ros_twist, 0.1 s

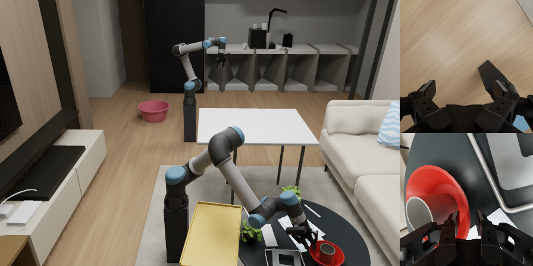R 693 -1227 -548, 43 -24 -87, -76 42 -49, 26. L 331 857 -190, -3 3 -100, -66 -75 0, 85. Camera 172 -2320 619, -2 89 -45, 100 2 0

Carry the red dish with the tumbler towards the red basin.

right_twist: {linear: {x: 0.004, y: -0.001, z: -0.004}, angular: {x: 0.00, y: 0.00, z: 0.00}}
right_gripper: {position: 0.026}
left_twist: {linear: {x: 0.000, y: 0.000, z: 0.000}, angular: {x: 0.00, y: 0.00, z: 0.00}}
left_gripper: {position: 0.085}
